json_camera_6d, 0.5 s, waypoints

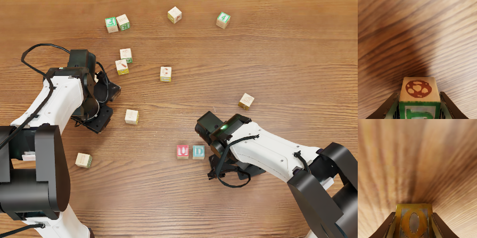R 195 102 890, 45 19 87, -27 -90 33, 29. L -213 10 913, 0 33 94, 87 46 -16, 29. Camera 892, 1 -33 -94
{"right": {"position": [0.195, 0.102, 0.890], "rotation": [-0.850, 0.383, 0.361, -0.266, -0.904, 0.334], "gripper": 0.029}, "left": {"position": [-0.213, 0.010, 0.913], "rotation": [0.488, -0.825, 0.286, 0.873, 0.461, -0.159], "gripper": 0.029}}

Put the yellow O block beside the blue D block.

{"right": {"position": [0.183, 0.074, 0.844], "rotation": [-0.899, 0.329, 0.289, -0.257, -0.931, 0.260], "gripper": 0.000}, "left": {"position": [-0.213, 0.011, 0.915], "rotation": [0.489, -0.821, 0.293, 0.872, 0.461, -0.162], "gripper": 0.000}}
